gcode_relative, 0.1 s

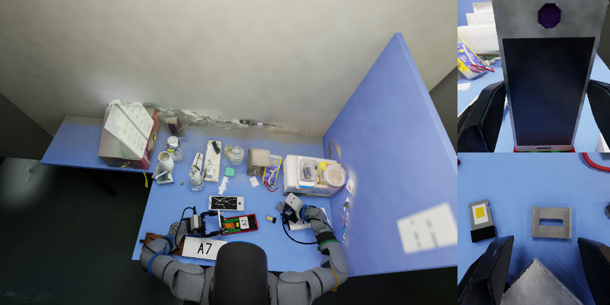R 307 -199 37, 34 49 -80, 82 -58 -1, 53. L 214 78 103, 21 -97 11, -98 -22 -1, 64. Camera 6 42 1026, 50 2 -87, 8 -100 2

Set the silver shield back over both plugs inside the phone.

T1 G91 G1 X-0.1 Y-0.5 Z-0.1 A0.0 B0.0 C0.0 S54.0
T2 G91 G1 X0.0 Y0.0 Z0.0 A0.0 B0.0 C0.0 S52.5
